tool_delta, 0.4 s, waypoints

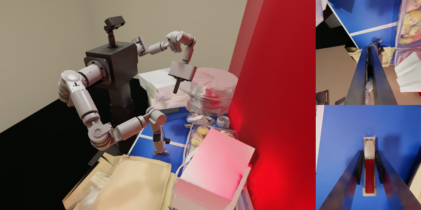R 36 783 624, 22 98 -1, -1 -1 -100, 19. L 111 487 866, -30 87 -39, 83 4 -55, 0. Camera 803, 0 56 83, 100 0 0

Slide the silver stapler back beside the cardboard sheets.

R499499502500500500501 L500499502501500500540
